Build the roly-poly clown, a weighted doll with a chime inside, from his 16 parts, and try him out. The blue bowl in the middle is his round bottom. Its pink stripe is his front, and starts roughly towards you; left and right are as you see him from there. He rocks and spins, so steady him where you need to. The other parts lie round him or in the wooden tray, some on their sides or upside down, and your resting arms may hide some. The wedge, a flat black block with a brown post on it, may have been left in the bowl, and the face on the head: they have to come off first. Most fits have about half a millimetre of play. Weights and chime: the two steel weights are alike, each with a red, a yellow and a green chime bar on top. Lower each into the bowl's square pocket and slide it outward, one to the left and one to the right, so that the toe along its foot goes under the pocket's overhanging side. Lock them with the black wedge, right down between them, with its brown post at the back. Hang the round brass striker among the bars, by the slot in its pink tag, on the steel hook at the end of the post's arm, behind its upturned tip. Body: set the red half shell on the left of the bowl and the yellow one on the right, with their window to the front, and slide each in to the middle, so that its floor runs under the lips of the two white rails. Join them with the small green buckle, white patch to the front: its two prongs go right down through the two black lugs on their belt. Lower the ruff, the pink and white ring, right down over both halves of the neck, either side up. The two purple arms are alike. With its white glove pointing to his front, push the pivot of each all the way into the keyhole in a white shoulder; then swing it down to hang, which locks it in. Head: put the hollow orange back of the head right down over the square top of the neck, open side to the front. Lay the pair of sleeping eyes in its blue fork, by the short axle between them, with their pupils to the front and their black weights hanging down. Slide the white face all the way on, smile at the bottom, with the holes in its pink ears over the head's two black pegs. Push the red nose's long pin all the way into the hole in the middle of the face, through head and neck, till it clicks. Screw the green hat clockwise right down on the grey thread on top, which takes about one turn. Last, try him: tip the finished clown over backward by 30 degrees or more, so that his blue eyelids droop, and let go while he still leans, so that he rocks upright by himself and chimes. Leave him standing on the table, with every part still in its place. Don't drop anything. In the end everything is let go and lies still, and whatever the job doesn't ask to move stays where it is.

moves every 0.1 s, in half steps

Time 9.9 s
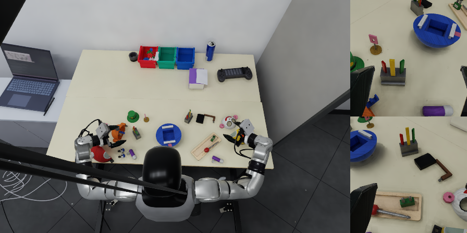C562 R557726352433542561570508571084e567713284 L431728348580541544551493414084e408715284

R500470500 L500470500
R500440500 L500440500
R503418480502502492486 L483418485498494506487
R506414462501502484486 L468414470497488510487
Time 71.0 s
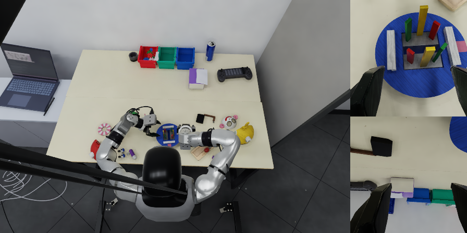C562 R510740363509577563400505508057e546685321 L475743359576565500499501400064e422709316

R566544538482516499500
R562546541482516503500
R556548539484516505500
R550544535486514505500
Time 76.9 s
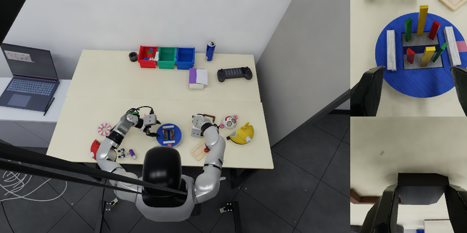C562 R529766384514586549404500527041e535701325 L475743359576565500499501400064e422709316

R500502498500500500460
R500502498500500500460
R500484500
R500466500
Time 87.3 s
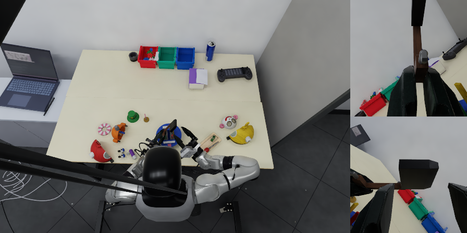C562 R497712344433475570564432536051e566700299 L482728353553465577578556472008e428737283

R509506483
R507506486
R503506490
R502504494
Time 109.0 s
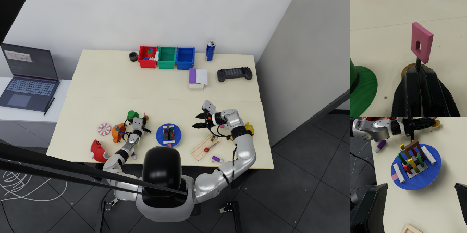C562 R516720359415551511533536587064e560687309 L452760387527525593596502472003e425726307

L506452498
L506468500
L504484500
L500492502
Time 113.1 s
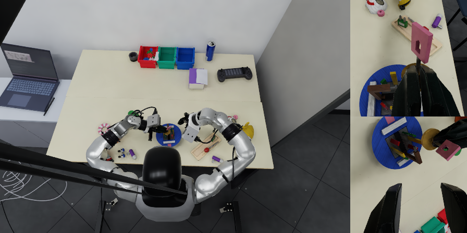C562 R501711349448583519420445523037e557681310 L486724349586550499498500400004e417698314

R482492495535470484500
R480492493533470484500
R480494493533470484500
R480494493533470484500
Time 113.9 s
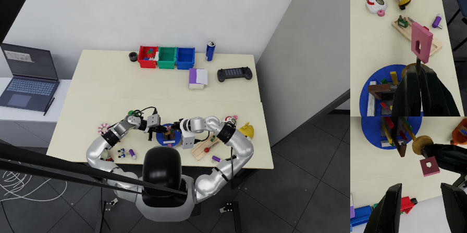C562 R494709347453582534412461473037e555679311 L486724349586550499498500400004e417698314

R490500497520482491500
R488500497520482491500
R488502495522482491500
R486502495521480489500
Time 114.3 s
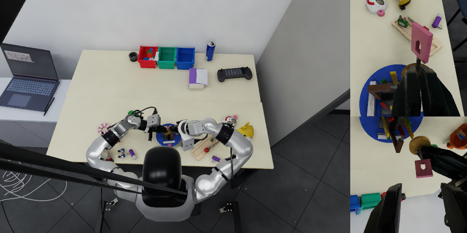C562 R492709345454580538414470459037e554679312 L486724349586550499498500400004e417698314

R486504495523480489500
R490504497518486493500
R496502500510494497500
hold
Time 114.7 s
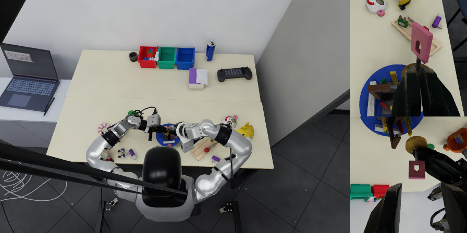C562 R491709345453578542417477450037e554679312 L486724349586550499498500400004e417698314

R502502504
hold
R502504502
hold
hold
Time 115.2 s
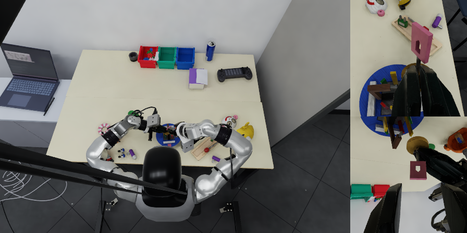C562 R491709345453578542417477450037e554679313 L486724349586550499498500400004e417698314

hold
hold
R493510510
R487518519502500502500
R485520523502502504500
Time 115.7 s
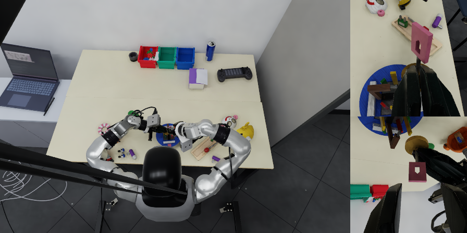C562 R489711346452577542417476450037e553680314 L486724349586550499498500400004e417698314

R489518519
R491514515
R493514510
R493514510
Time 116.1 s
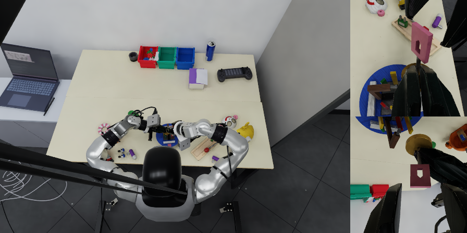C562 R487713349452576543417476450037e552682316 L486724349586550499498500400004e417698314

R492514508
R492514508
R494514508
R496510504
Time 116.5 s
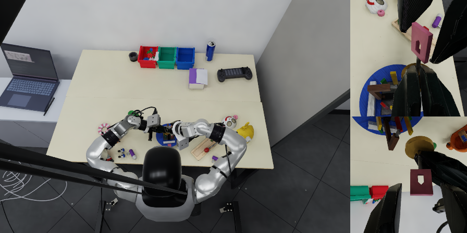C562 R486716350452576543417476450037e551683317 L486724349586550499498500400004e417698314

R500504502
R500502500500500500464
R500502500500500500464
R500502500500500500479
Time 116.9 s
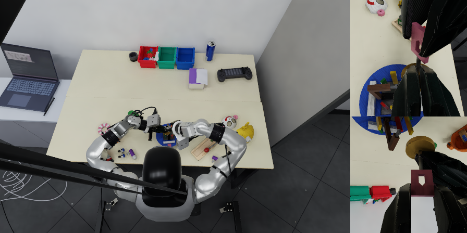C562 R486716350452576543417476450020e551683317 L486724349586550499498500400004e417698314

R500502500500500500481
R500502500500500500481
R500502500500500500481
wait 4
L500500500500502498514
L500500500500502498511
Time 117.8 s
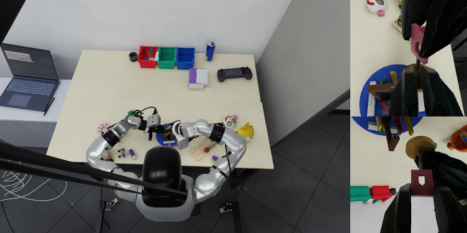C562 R486716350452576543417476451020e551683317 L486724349587550498498500400010e417698314

L500500500500500500507
hold
hold
hold
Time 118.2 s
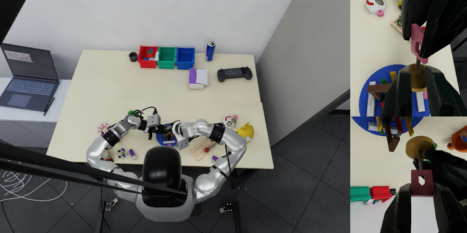C562 R486716350452576543417476451020e551684317 L486724349587550498498499400014e417698314

L484492501
L474484501
L470480502
L482486501
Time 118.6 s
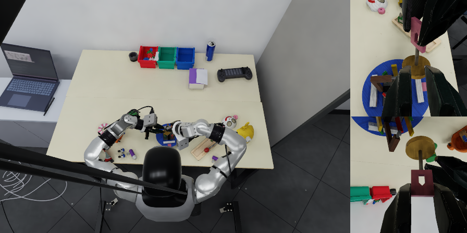C562 R486716350452576543417476451020e551684317 L482722349586551498498500400014e415697313

L486486501
L486488501
L484486501
L486486501
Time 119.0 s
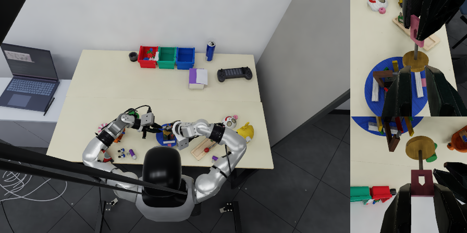C562 R486716350452576543417476451020e551684317 L479721349586551498498500400014e415696311

L486488501
L486488501
L488488501
L494492502
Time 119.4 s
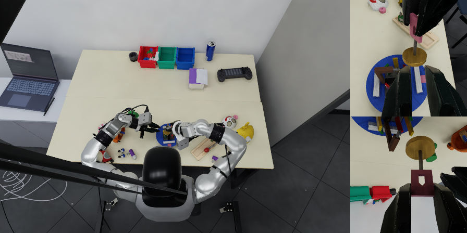C562 R486716350452576543417476451020e551684317 L477719349586551498498500400014e414695310

L498494502
L500496502
L500496500
L500496500
L500496500
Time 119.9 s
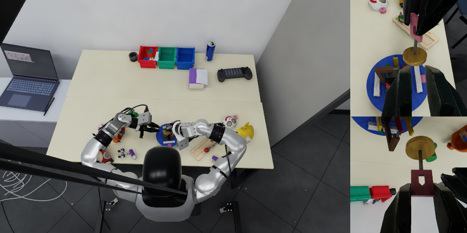C562 R486716350452576543417476450020e551683317 L477719349586551498498500400014e414695310

L500496500
hold
hold
hold
hold
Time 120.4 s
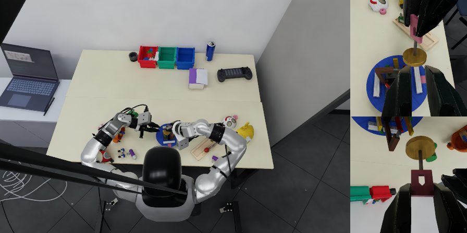C562 R486716350452576543417476450020e551683317 L477719349587550498498500400014e414695310

R526486499490500499490 L490508505492496496540
R554472499482498497490 L480516507483490491540
R550474497480498499490 L480518507483490491536
R547476489472498496490 L483518513477488489518
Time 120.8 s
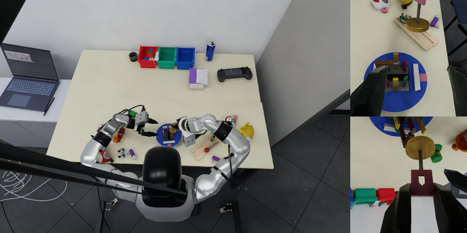C562 R494712351454580538416474452020e553680314 L474721351589546499503492400061e413696310

R551472485464498492490 L481518521471484486507
R533482480459506486490 L479528523465480482500
R505502474459512482490 L479534519463480482500
R468528470471520478490 L485540513463480482500
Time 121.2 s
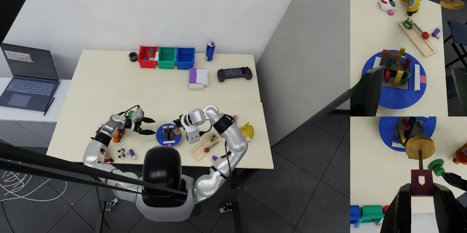C562 R497708348463590524412475459020e548674315 L470725354593536502512473405064e414700310

R455542474485530475490 L488548507463480484500
R455554478503534474490 L494554498467482484500
R463558484513534477490 L498556494471484486500
R482542493511524485490 L500538496481490491500
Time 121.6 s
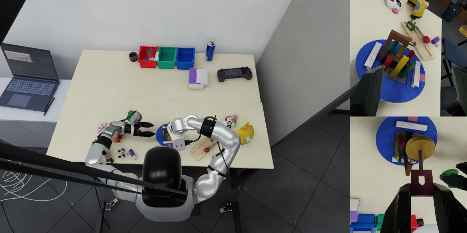C562 R489716343480594529404488474020e542671318 L469733355596528506519454413064e414705309

R492540500513522489490 L500518498492496496500
R496540502516520491490 L502508498
R494542500518518491490 L502508496
R498534502514516493490 L502508494
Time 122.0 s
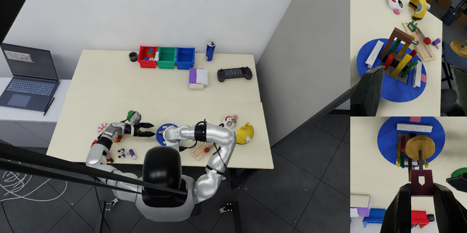C562 R487722343488591539402495482020e538671320 L469734355596527507520453414064e415706309

R500528504512514495490 L502508494
R502526504510512495490 L502506496
R502524502508510496490 L502504496
R504522502506510496490
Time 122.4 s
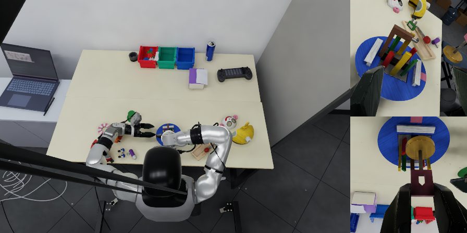C562 R486725343492589545401498488020e535672321 L469735354596527507520452415064e415706309

R504522502506508496490
R502522504506508496490
R504520504506508496490
R504514504504506498490
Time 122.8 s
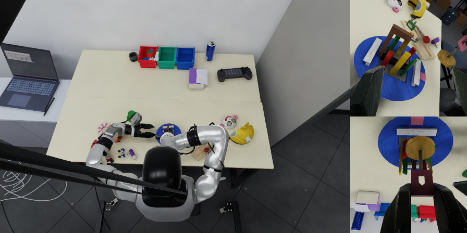C562 R486728342495588548400500491020e532673322 L469735354596527506519452415064e415706309

R506508504
R506506502
R506506502
R506506504
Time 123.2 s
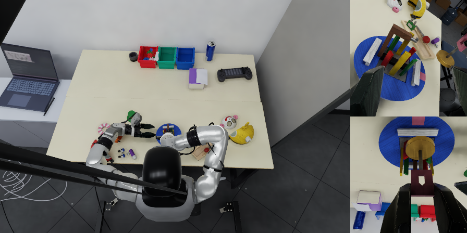C562 R486729343496588548400500492020e532673323 L469735354596527506519452415064e415706309

R504504504
R502502502
hold
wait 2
R499504516
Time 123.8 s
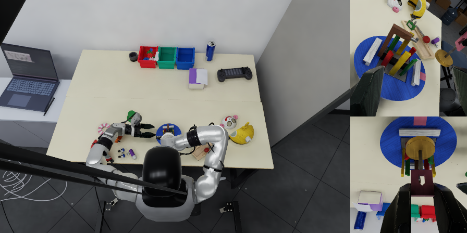C562 R486729343497588548400500493020e532674323 L469735354596527507519452415064e415706309

R496508530500502500490
R492510538
R492508534502502500490
R495506526
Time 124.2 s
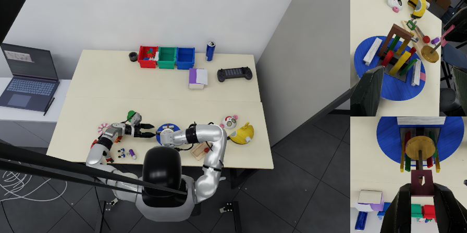C562 R486731349498587549400501495020e531675324 L469735354596527507519452415064e415706309

R495502520
R495500516
R495500516
R497502510
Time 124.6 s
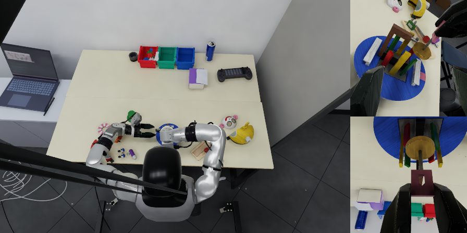C562 R486731352498587549400501495020e530676324 L469735354596527507519452415064e415706309

R497500510
R497500510
R495498514
R494500508
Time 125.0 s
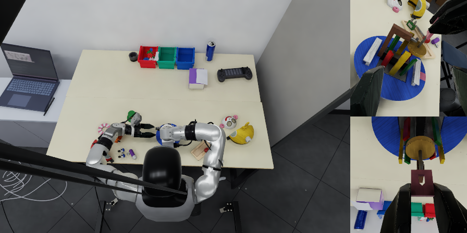C562 R485731355498587549400501495020e530676324 L469735354596527507519452415064e415706309

R496500504
hold
hold
hold
R496498498
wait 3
R498498498502500500490
R500500498506500500490
